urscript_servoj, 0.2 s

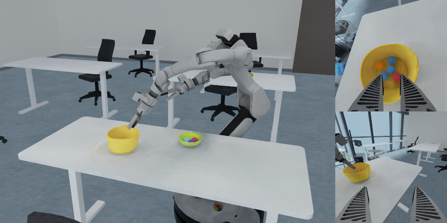R joints -128 4 7 -163 4 -17 6, 339 -261 217, 93 -1 -37, -2 -100 -1, 119. L joints -52 27 121 -93 -114 32 31, 651 21 143, 53 -17 -83, -61 -76 -23, 46. Camera 1019 1689 859, -32 -88 -34, -94 34 0
servoj([-2.2262, 0.0778, 0.1259, -2.8395, 0.0784, -0.2897, 0.0982]) # right
rq_move(2) # right
servoj([-0.8992, 0.4645, 2.1078, -1.6196, -1.9966, 0.5639, 0.5355]) # left
rq_move(158) # left

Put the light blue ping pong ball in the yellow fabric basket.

servoj([-0.9629, 0.5298, 2.0978, -1.7396, -2.0434, 0.5793, 0.5940]) # left
